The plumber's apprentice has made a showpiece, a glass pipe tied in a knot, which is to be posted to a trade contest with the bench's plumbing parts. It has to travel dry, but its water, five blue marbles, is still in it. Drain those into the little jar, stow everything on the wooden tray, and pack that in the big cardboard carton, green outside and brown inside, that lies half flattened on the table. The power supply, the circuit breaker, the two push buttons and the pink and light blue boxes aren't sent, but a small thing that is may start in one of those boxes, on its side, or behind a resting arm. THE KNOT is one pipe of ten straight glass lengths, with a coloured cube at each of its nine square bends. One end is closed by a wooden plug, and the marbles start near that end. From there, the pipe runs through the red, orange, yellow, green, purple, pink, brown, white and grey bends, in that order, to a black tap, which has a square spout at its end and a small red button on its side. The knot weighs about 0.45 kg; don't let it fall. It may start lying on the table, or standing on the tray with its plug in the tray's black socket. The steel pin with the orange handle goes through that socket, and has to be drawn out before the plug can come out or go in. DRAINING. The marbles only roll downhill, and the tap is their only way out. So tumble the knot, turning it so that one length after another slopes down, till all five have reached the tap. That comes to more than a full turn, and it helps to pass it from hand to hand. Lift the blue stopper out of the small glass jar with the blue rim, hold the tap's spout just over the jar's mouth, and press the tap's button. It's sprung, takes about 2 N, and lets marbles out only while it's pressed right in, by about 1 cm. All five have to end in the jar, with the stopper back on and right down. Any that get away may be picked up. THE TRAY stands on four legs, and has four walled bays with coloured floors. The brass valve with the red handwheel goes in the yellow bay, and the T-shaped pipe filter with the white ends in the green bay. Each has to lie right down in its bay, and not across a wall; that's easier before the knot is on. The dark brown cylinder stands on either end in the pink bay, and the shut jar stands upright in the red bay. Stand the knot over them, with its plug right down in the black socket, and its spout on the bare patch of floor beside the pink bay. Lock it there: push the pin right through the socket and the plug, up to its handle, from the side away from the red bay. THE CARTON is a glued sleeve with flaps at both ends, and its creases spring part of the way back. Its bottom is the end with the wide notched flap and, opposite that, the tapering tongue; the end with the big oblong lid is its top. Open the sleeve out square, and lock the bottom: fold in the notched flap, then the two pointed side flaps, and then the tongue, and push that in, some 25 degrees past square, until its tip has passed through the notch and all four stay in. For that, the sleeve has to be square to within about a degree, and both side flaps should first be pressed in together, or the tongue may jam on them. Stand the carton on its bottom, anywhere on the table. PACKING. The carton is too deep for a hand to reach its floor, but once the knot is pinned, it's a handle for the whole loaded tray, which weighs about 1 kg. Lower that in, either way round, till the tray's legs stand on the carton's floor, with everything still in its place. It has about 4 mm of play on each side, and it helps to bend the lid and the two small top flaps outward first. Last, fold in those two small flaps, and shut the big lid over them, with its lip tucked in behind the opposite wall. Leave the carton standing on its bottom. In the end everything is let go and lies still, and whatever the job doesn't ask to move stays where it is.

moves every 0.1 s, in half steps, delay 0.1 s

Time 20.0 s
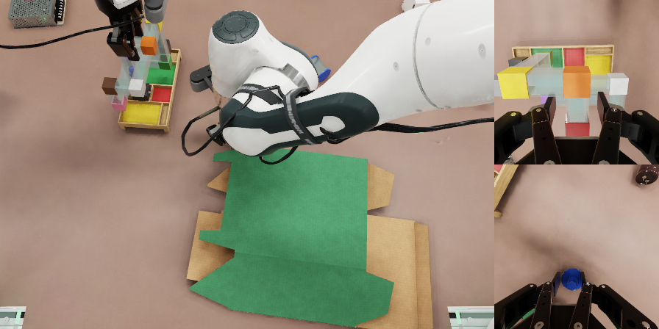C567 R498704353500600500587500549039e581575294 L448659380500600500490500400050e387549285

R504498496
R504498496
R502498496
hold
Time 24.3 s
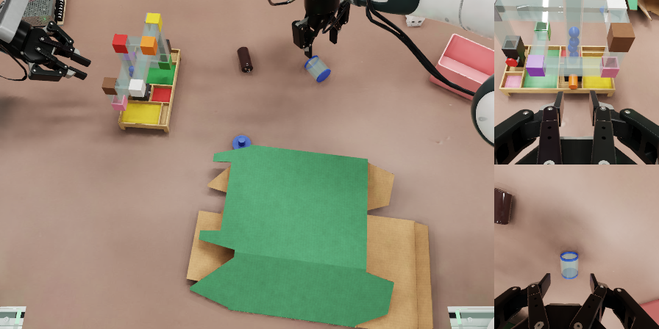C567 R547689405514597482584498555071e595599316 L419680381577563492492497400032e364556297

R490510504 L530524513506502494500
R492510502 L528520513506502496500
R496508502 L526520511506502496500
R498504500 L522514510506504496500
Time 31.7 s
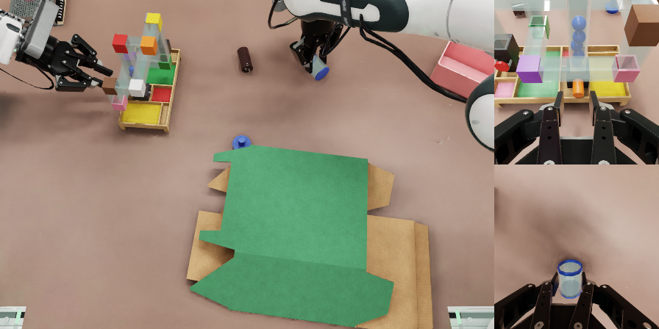C567 R546703404512598483583500556042e595600317 L426688382579561493491500400032e364562303

R483446466485476530490
R477454457483470538490
R477460451481466542490
R475466447483466544490
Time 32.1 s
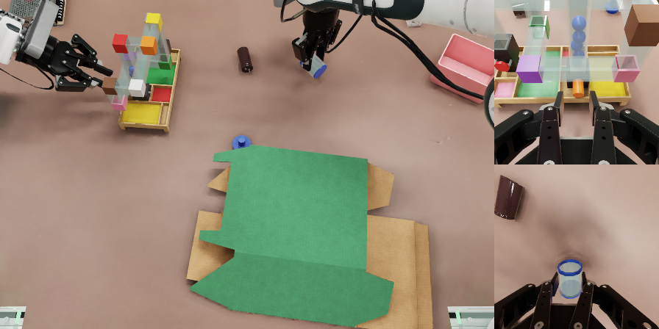C567 R543699401499598478574515566042e599595317 L426688382579561493491500400032e364562303

R473468447485466544490
R471468447487466546490
R469468447487464546490
R469466449489464546490
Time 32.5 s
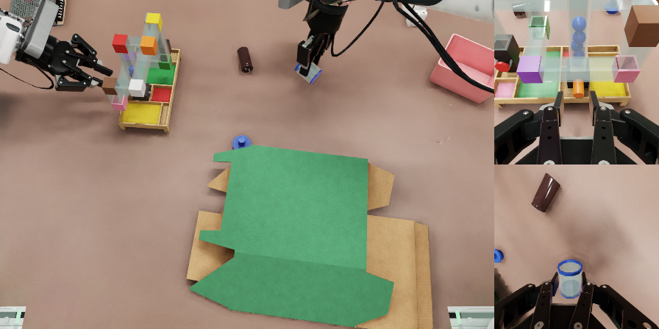C567 R539699396482594471557533575042e605591318 L426688382579561493491500400032e364562303

R469466451491464546490
R469464453495466548490
R469464453497468550490
R469462453499468550490
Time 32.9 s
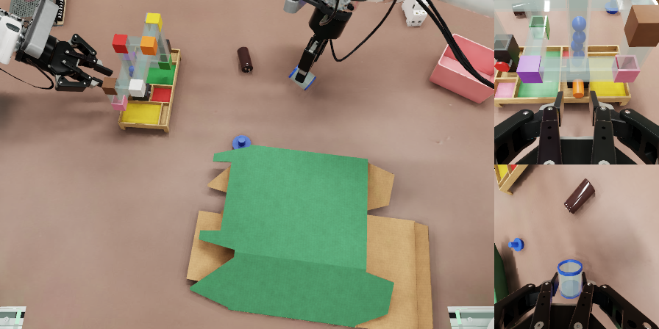C567 R534698392467588465535545582042e612590319 L426688382579561493491500400032e364562303

R471462453499468550490
R471460453501470550490
R469460457503472552490
R467462459505474554490
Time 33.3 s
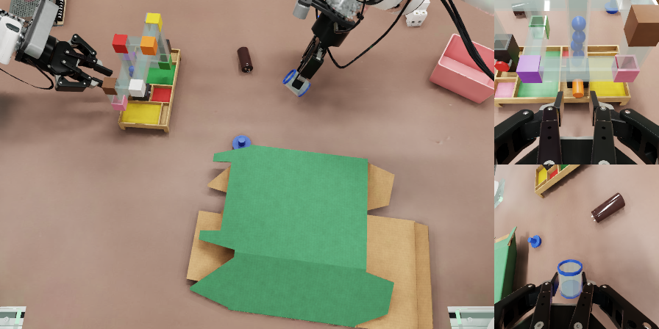C567 R531697386453579461512550586042e618589321 L426688382579561493491500400032e364562303

R467466459507474554490
R465468461507476556490
R463468463509476556490
R463468465511478558490
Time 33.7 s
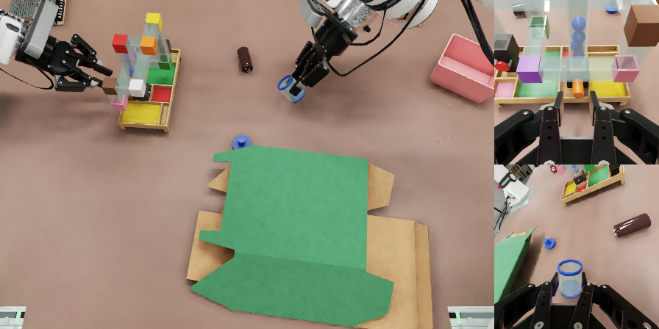C567 R527695381440568458490546588042e625590322 L426688382579561493491500400032e364562303

R461466467513480558490
R461464469513482560490
R463462469513484560490
R463460471515486560490
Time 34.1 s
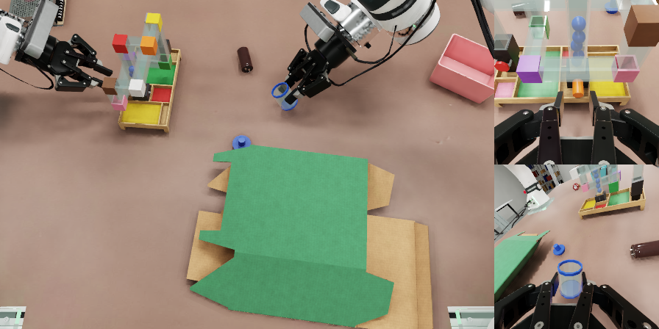C567 R523695375429555455471535589042e632594323 L426688382579561493491500400032e364562303

R463460473515488560490
R463458475517490560490
R465458475517490560490
R468466479517494556490
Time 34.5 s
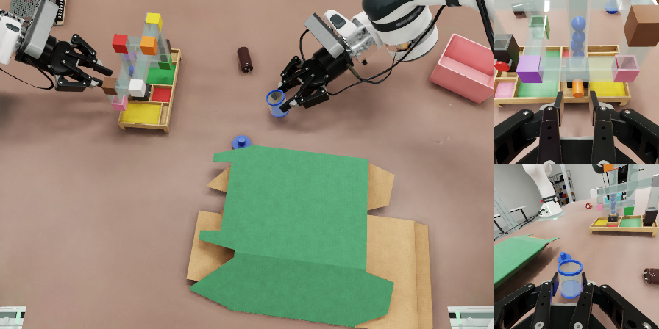C567 R519694370421540455459519589042e638601325 L426688382579561493491500400032e364562303

R470472483515496552490
R478482494511498542490
R482486500507500532490
R486486506503500524490
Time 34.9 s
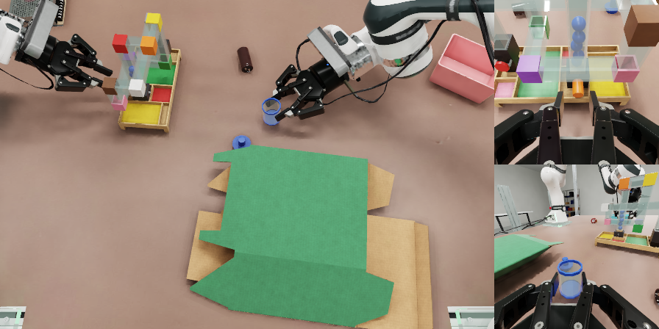C567 R516697366416529454454506589042e641608325 L426688382579561493491500400032e364562303

R490480512502500520490
R490478516502500516490
R492478518502500514490
R494480518502500514490
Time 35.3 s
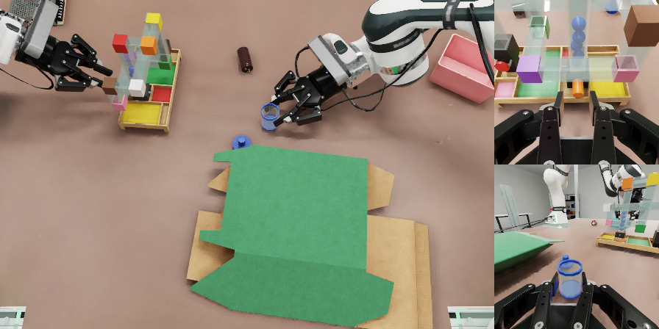C567 R515699366415527455454504589042e642612326 L426688382579561493491500400032e364562303

R494484516502500512490
R494482516502500512490
R494480514502500512490
R494476516502500510490
